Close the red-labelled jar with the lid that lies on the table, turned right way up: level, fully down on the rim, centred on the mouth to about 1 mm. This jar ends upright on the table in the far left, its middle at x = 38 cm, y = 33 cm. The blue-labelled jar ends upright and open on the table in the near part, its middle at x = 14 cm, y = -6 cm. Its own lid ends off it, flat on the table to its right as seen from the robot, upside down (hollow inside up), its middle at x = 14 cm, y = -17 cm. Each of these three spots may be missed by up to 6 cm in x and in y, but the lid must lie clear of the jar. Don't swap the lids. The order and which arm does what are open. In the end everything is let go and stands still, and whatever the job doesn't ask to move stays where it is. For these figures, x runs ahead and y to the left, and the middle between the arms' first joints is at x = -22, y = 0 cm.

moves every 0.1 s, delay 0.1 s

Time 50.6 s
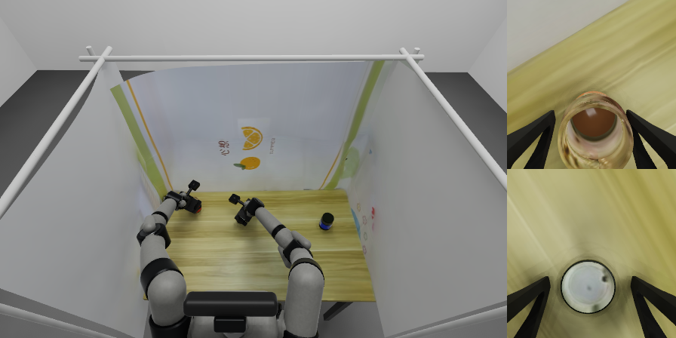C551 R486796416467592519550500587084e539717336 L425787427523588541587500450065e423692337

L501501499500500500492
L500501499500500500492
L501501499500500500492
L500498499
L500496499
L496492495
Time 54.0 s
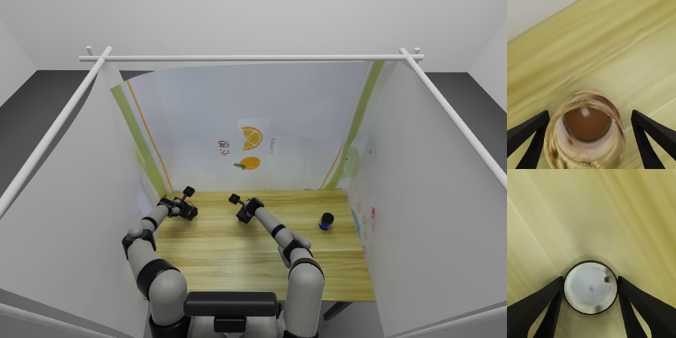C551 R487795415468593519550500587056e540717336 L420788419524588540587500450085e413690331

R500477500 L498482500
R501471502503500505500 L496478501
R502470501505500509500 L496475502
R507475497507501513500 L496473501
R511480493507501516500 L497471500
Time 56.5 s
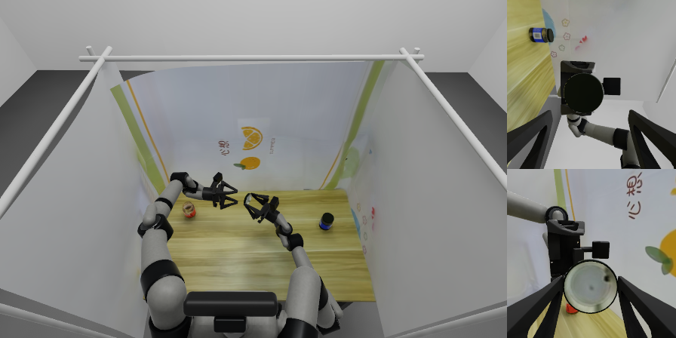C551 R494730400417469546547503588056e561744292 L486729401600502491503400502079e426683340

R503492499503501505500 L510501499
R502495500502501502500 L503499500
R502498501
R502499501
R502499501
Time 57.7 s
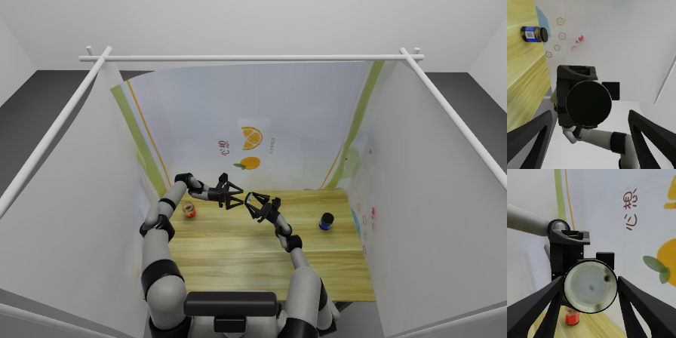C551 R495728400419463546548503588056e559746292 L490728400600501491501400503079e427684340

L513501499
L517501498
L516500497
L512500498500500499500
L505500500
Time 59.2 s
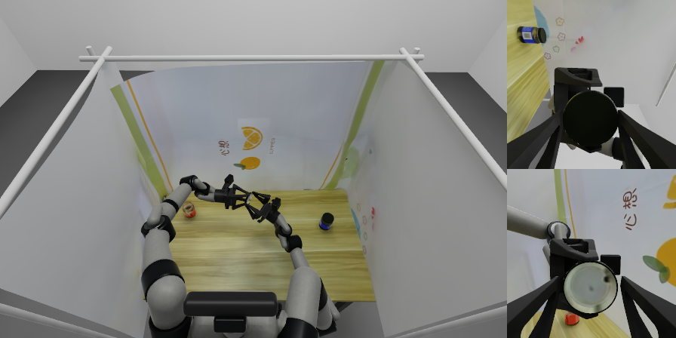C551 R495728400419463546548503587070e560746291 L497730399600501491501400503056e428685340

R514500493 L484499508
R527505492498502499500 L473505509503499506500
R536510491496504497500 L466511508506500512500
R545518493493508494500 L459514507510500519500e491482496
R549523496491511493500 L452514508514499524500
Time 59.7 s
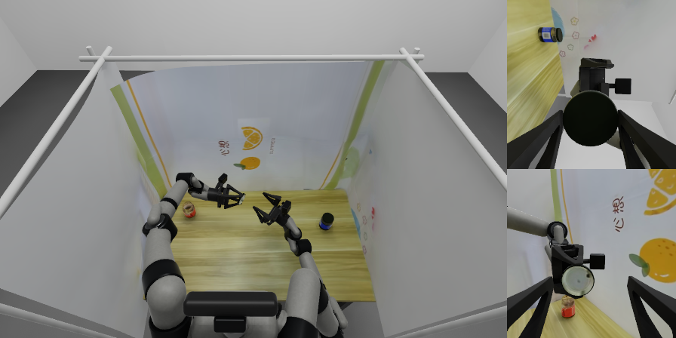C551 R508728397421465551553503585077e565744285 L487734402599513489513401497056e428683340

R553526498490513492500 L451517505515500527500
R552527498490513492500 L453516504515500526500
R552526498491513492505 L454518503515500526500
R552526498491514493505 L453517504515500526500
R553525498490514493500 L452517504515500527500
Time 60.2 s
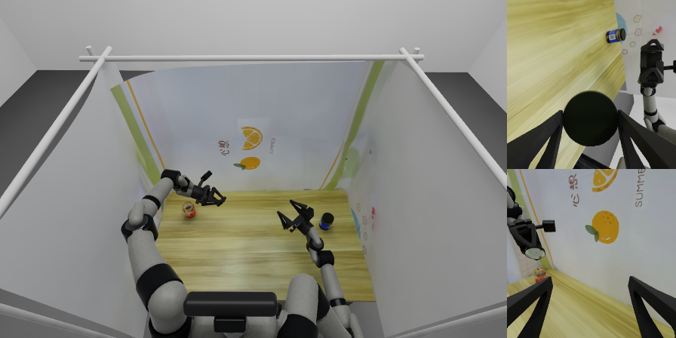C551 R536739396433484572572506569080e573740272 L464745404582558499555422471056e418673334

R553525498490513493500 L452517503515500527500
R553525499490513492500 L453517503515500526500
R554525499490514492500 L453517503515500526500
R555526499490514493500 L452518502515500527500
R554525499491514493500 L452518502515500527500
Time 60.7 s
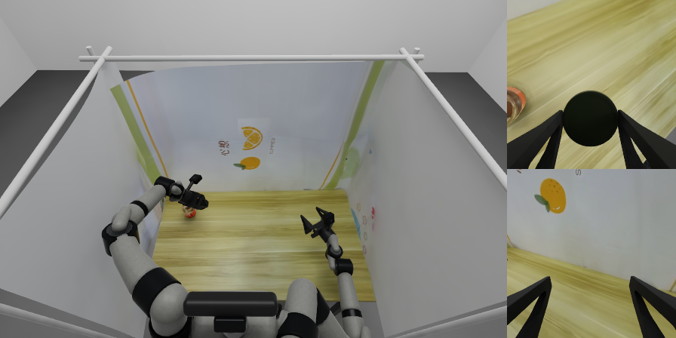C551 R564749395452504588588504548082e576736265 L441756407547586520582466454056e410668326

R552526500491513493500 L455519503513500525500
R550526500492513493500 L459520503512501522500
R536527503494509494500 L471523504508501514500
R524527506496506495500 L479529502503500508500
R509519508498503498500 L485526501501499504500
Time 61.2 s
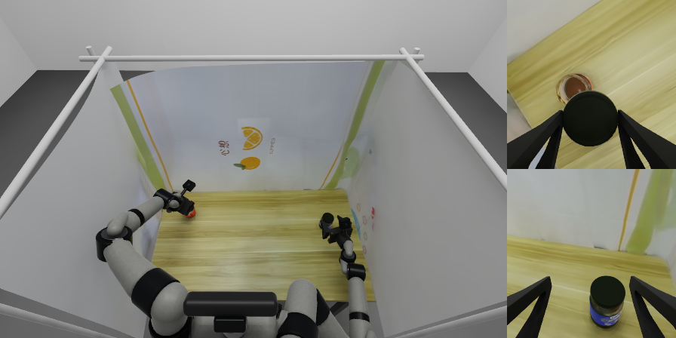C551 R587763395472520594596501528082e577735265 L422765410515591539586508450056e407669323

R502511507 L493518502
R500504505 L498508503
R500501503 L498502501
R500499502 L499499502
R500499502 L499499502
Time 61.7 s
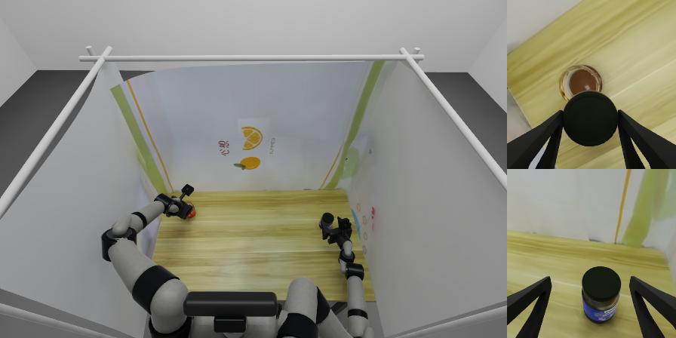C551 R588767396474521594596500527082e577736268 L419772410512591540586510451056e407673325

R500499502 L499499502
R500499502 L499499502
L499499502
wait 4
R501506502 L501501502
R501512504 L502501505501500502500
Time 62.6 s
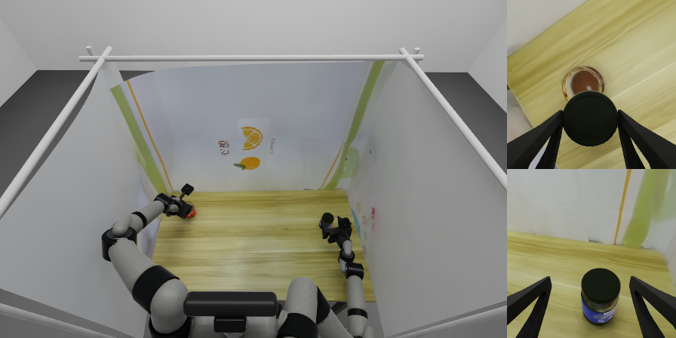C551 R588768397474521594596500526082e577736269 L418772411512591540586511451056e408673325

R502523508 L504503511502500504500
R503529512 L505504515503500506500
R503531514 L505506514502500506500
R503528515 L504508510501500505500
R500521515 L501510505
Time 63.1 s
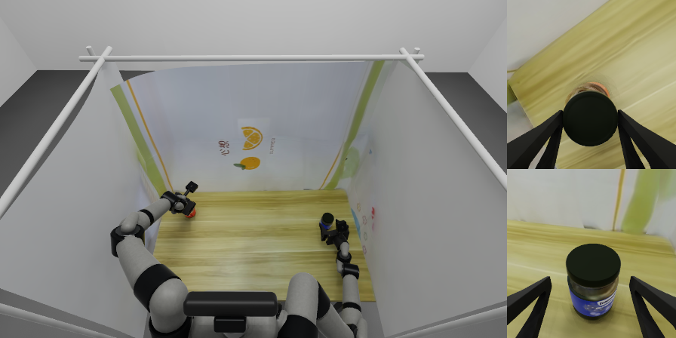C551 R591782401475522594597500526082e574739277 L421773417506590544585518451056e411676329

R497515515 L498511501
R497508511 L497509499
R498504507 L499505500
R499502503 L499503500
R498501501 L499503500
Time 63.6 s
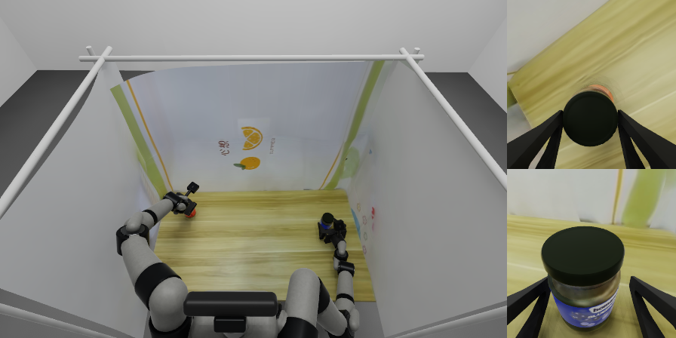C551 R591789406475521595597500525082e571740287 L420776418504589545585520451056e413679330

R498500500500499500464 L497503500499500499500
R499500500500499500464 L495503500499500498500
R499499500500499500478 L494504500497500494500
R499500500500499500490 L495505499494500491500
R499500500500499500489 L495506499493500490500
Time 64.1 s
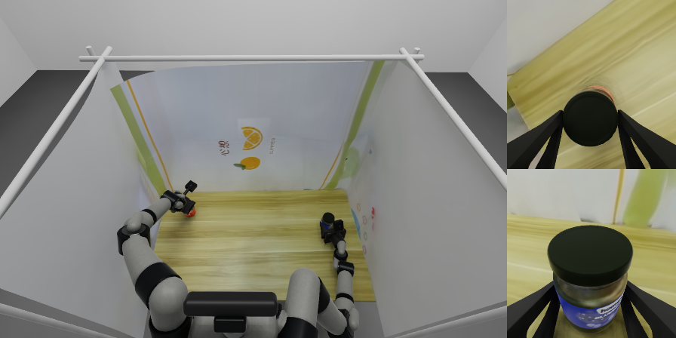C551 R590789406475521595597500526057e571740287 L419776420510590542586514451056e414680331

R500500500500500500489 L497506499494500490500
L496506499496500494500
L495505500497500497500
R499496499 L496504499498500499521
R499490499 L497504498499500500521
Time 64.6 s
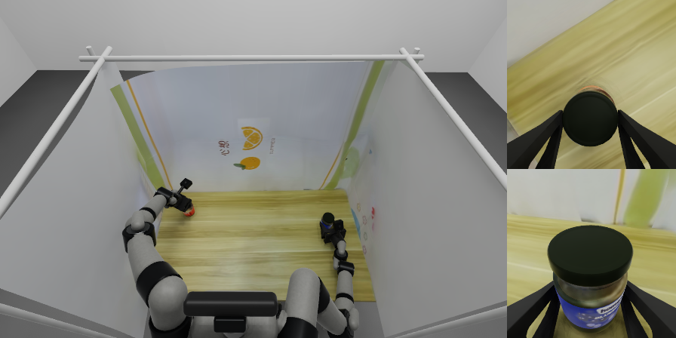C551 R590789406474521594596500526057e571740287 L417777421521591536587500450059e417682333

R488484495500494500490 L498505499499500500514
R482481491501490500490 L500505500
R464484485501483500490 L503508501
R450492479500478500490 L505512501
R441498475500474500490 L504511500
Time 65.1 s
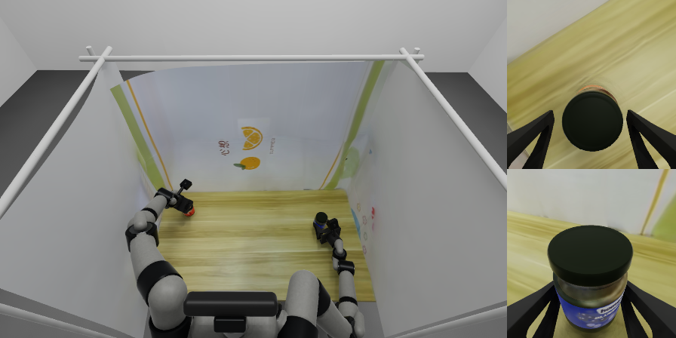C551 R577783402457522588590499544057e574739281 L416780421521591535587500450076e418683334

R439500474500473501490 L504509499
R441498476501474500490 L502503500
R441495478502474500490
R441493479502473500490
R440491480502473500490
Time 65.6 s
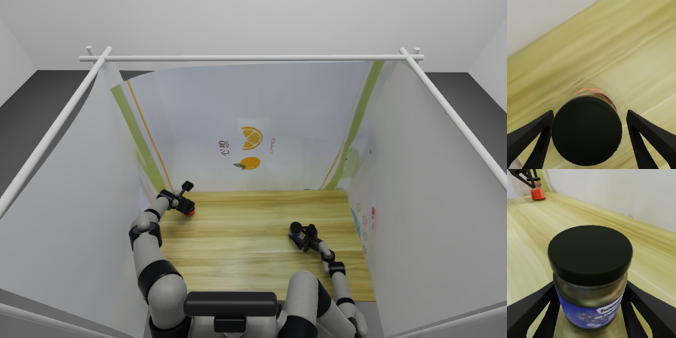C551 R545786389421522558560502580057e576737281 L417783421521591535587499450076e419685335

R441491481502474500490 L499500500500500501471
R441491482502474500490 L499500500500500501471
R441492482502474501490 L500500500500500500483
R442492483502475502490 L500500500500500500490
R453497488502480502490 L500500500500500500490
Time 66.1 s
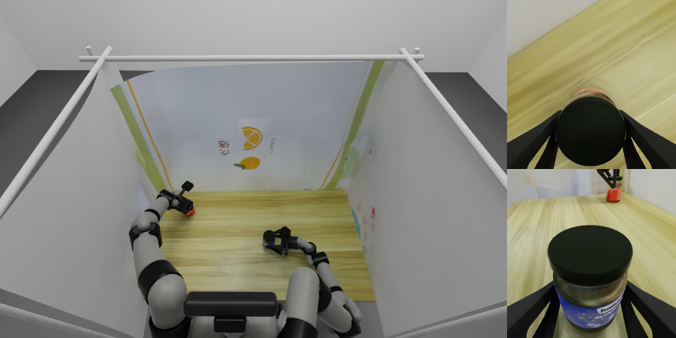C551 R513786377404523514515502599057e574737289 L417783421521591535586499450057e419685335

R463501492502485501490 L500500500500500500490
R481506498502492501490
R492508502502497501490
R497506503 L500500500500500500530
R499504503 L500500500500500500530
